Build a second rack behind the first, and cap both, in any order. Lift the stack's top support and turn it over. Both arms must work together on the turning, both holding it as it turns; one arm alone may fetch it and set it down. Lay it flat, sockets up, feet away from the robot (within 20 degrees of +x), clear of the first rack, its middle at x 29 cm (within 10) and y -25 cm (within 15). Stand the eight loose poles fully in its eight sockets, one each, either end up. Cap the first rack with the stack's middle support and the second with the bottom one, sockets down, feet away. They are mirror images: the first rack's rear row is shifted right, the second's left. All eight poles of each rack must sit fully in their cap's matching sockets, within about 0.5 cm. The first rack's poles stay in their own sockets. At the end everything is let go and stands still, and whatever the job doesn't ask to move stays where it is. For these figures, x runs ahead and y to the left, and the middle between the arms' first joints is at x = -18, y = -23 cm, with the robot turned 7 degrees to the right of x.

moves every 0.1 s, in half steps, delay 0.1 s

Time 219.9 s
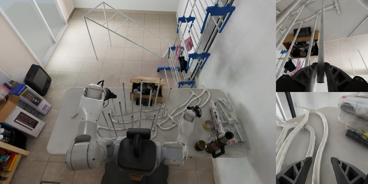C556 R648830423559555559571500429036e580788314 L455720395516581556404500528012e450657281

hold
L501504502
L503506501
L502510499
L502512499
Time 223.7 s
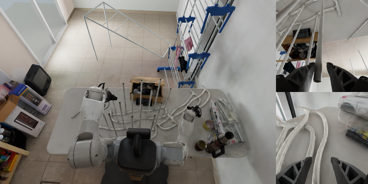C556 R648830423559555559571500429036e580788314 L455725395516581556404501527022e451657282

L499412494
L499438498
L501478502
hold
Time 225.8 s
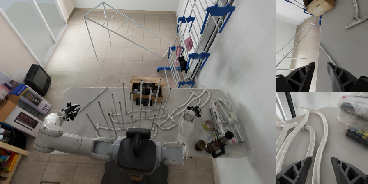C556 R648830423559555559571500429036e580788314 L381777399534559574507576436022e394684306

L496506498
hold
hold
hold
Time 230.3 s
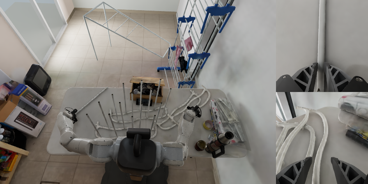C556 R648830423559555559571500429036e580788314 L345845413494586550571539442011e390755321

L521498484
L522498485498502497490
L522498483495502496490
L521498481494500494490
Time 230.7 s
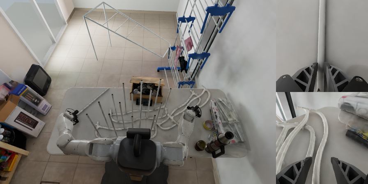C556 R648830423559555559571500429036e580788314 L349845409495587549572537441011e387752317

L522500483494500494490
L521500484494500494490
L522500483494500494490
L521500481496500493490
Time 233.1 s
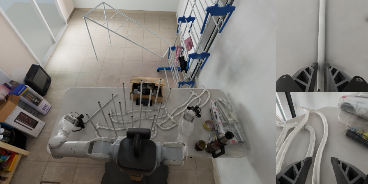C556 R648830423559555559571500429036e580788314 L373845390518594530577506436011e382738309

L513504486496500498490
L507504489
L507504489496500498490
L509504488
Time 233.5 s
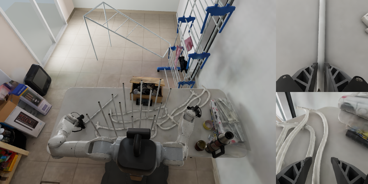C556 R648830423559555559571500429036e580788314 L374845389520594529577504436011e382737309

L509506488496500498490
L507506489
L508504486496500498490
L510506485
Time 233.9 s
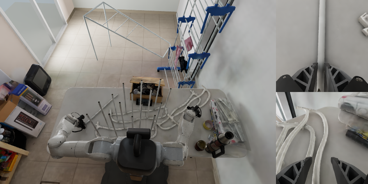C556 R648830423559555559571500429036e580788314 L376845388521594528577502436011e382737309

L507506489496500498514
L504504491496500498512
L501504495497500499508
hold
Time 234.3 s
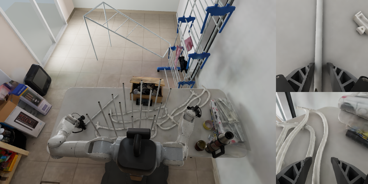C556 R648830423559555559571500429036e580788314 L377846386522594526577499436022e382737309

hold
hold
L501498502511500491500
L501496502522500483500
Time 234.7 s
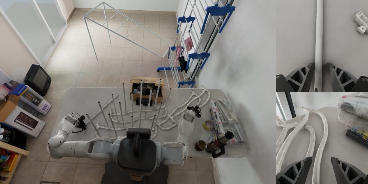C556 R648830423559555559571500429036e580788314 L378845387524593528577500436022e382736309

L492498493522500483500
L493498495522500483500
L495496496521500481500
L497498495521498481500
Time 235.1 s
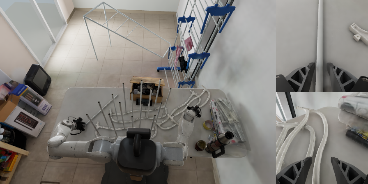C556 R648830423559555559571500429036e580788314 L378844388537582544576500436022e382736308

L495498496521498481500
L496500493521500481500
L495498499524498482500
L493496500524498482500
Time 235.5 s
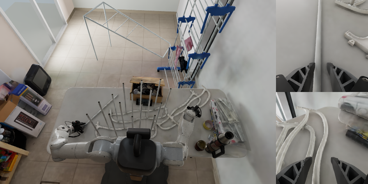C556 R648830423559555559571500429036e580788314 L378843387548567557576499435022e383743306

L494496501513498490500
L490498503
L495496503
hold
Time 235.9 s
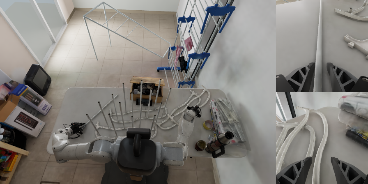C556 R648830423559555559571500429036e580788314 L378843387552559562577500436022e385749305

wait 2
L488498495
L478498490
L483500494
L495508499
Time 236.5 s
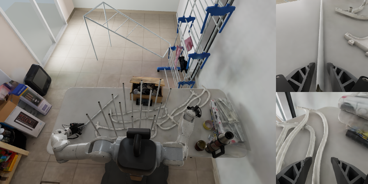C556 R648830423559555559571500429036e580788314 L375842385552559562577500436022e385750305

L501516502
L503520501
L500520500
L500512500
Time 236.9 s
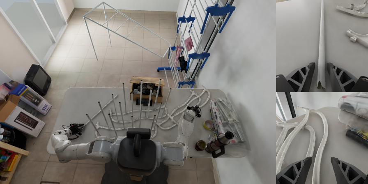C556 R648830423559555559571500429036e580788314 L375845385552559562577500436022e386753306

L500504500
L500500500500502500478
L502500499500502500478
L503502501500500500489
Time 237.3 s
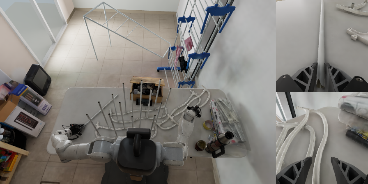C556 R648830423559555559571500429036e580788314 L375846386552559562577500436011e387755307

L502502499500500500489
L501502497500500500489
L501486497
L501472497
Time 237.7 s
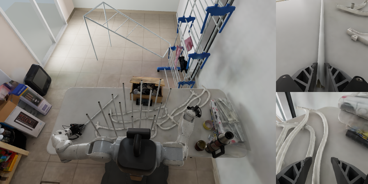C556 R648830423559555559571500429036e580788314 L375846385552559562577500436011e387753306

L500434504
L502408503
L505398501
L511404496
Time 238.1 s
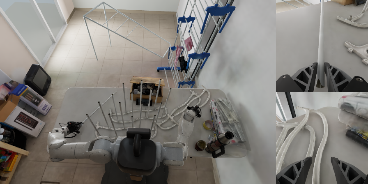C556 R648830423559555559571500429036e580788314 L373830386551558564578501437011e382737306

L510450494
L507494492
L506506494
hold
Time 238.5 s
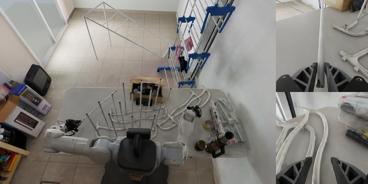C556 R648830423559555559571500429036e580788314 L375821385552559562577500436011e381722312

hold
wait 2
L500496504e500500500
L501492511501506506490e501494502
L502484520503512514490e502482508
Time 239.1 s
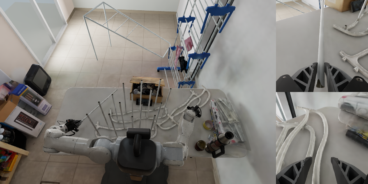C556 R648830423559555559571500429036e580788314 L375821386552559562576501435011e381721313

L500470532505514520490e505470513
L502460540508518526490e506460515
L502452545510522529490e509452516
L503442546511526535490e513446515
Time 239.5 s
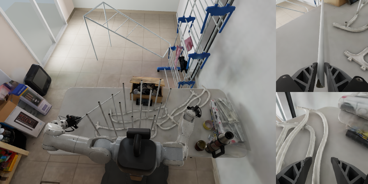C556 R648830423559555559571500429036e580788314 L375815392548566558567515427012e383715315

L502428552516528539490e516438512
L502420552518530540490e520434507
L502412547519532542490e523432500
L504402544523532544490e527428494
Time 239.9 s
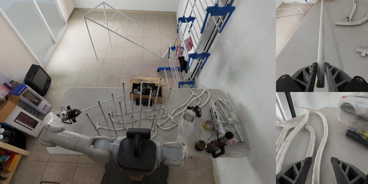C556 R648830423559555559571500429036e580788314 L374801402540573556541541418012e386702317

L508396539523532544490e532428487
L513396532524532542490e534432483
L517394525523532540490e535436477
L522400515521532536490e536440475
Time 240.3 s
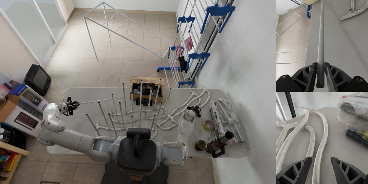C556 R648830423559555559571500429036e580788314 L376779409529574561504562422012e393687315

L524404509522530534490e537446472
L525416499518528531490e535452468
L525426495515526526490e533460469
L523438492512522521490e528468472
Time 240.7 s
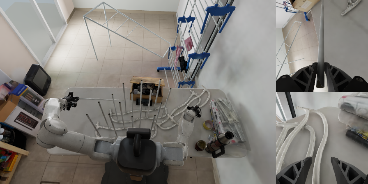C556 R648830423559555559571500429036e580788314 L381760411525572565471569434012e400677309

L519452489510516517490e525474474
L516464491507512512490e519482480
L509480495504506507490e510490490
L502490499e504496495
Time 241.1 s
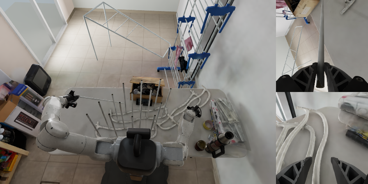C556 R648830423559555559571500429036e580788314 L384752409525571566456569442012e405672305

hold
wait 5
L504488502502504503490e506496499
L520458514507514517490e522482499
L545418530513526532490e546464497
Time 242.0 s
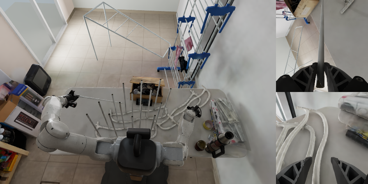C556 R648830423559555559571500429036e580788314 L385749409524571567452568445012e407670304

L576390537519538545490e568452494
L607384533518548552490e586450490
L634392525516556556490e598452490
L651414510510562559490e607458490
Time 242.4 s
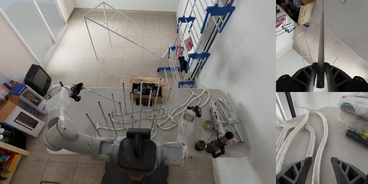C556 R648830423559555559571500429036e580788314 L403727416520570569418550473012e422661303

L654446495503562558490e610468490
L642476483497556555490e603478492
L619500474492548546490e590488492
L589510474492538534490e568494494
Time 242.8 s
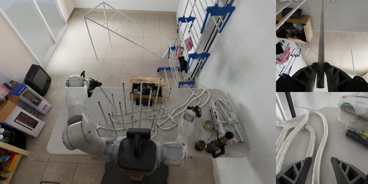C556 R648830423559555559571500429036e580788314 L433716414518577561402512514012e443655301

L550510483495522519490e539498496
L519506494497508506490e515500498
L503502498
hold
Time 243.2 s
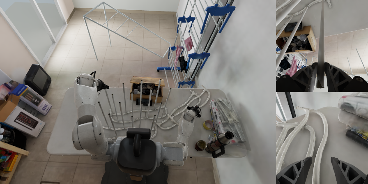C556 R648830423559555559571500429036e580788314 L441718411516581556404500527012e452654300

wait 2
L500502504
L498504508
L497504511
L496504509
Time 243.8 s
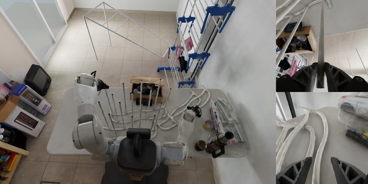C556 R648830423559555559571500429036e580788314 L441718412516581556404500527012e451654301

L496504509
L496504509
L493502508
L493502508
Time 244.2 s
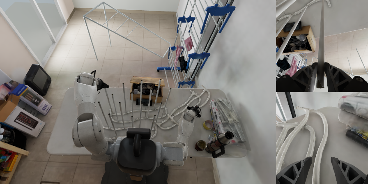C556 R648830423559555559571500429036e580788314 L441719414516581556404500528012e451654303

L495504507
L497504506
L495502507
L494502510
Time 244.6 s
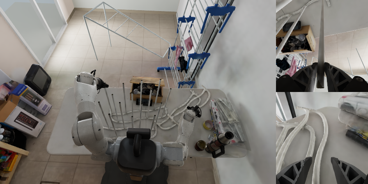C556 R648830423559555559571500429036e580788314 L440719415516581556404500528012e450654304

L494504510
L495504507
L495502503
hold
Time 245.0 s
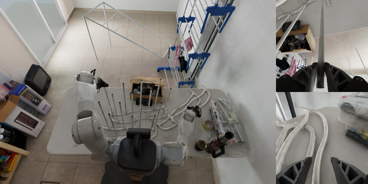C556 R648830423559555559571500429036e580788314 L440719416516581556404500528012e450654306

hold
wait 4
L499504503
L499506503
L500508500
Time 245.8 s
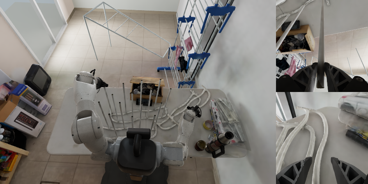C556 R648830423559555559571500429036e580788314 L439720417516581556404500528012e449654306

L502510499
L502512499
L502508499
L502508499
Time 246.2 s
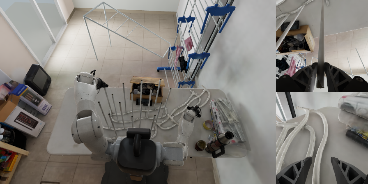C556 R648830423559555559571500429036e580788314 L439721417516581556404500528012e449654307

L502510499
L502512499
L502508499
L502508499
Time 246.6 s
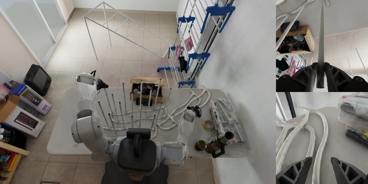C556 R648830423559555559571500429036e580788314 L439723417516581556404500528012e449654307

L502510499
L501512497
L501508497
L500508500
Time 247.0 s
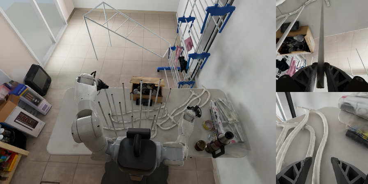C556 R648830423559555559571500429036e580788314 L439724417516581556404500528012e449654307

L500510500
L502508499
L502508499
L502510499
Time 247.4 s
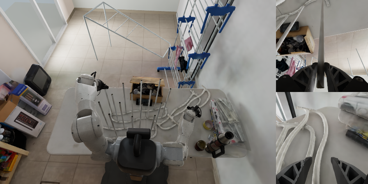C556 R648830423559555559571500429036e580788314 L439726417516581556404500528012e449654307

L502508499
L502508499
L502510499
L502508499
